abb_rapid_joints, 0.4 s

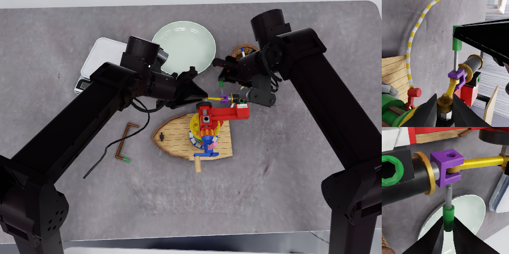R joints 18 131 124 -60 -26 -157, 486 -69 133, 18 54 -82, -5 84 54, 9. L joints -23 123 101 -33 49 -43, 428 -15 144, 4 -85 -53, 5 -52 85, 15. Camera 148 13 748, 32 0 -95, 0 -100 0
T_ROB_R: MoveAbsJ [18.2,131.2,124.1,-59.5,-26.4,-156.7], vmax, fine, tool0;
T_ROB_R: g_MoveTo 9.0;
T_ROB_L: MoveAbsJ [-22.6,122.9,101.3,-32.8,49.0,-42.6], vmax, fine, tool0;
T_ROB_L: g_MoveTo 14.6;

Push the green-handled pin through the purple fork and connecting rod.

T_ROB_R: MoveAbsJ [18.5,129.4,121.2,-58.3,-26.2,-156.3], vmax, fine, tool0;
T_ROB_R: g_MoveTo 0.0;
T_ROB_L: g_MoveTo 0.0;
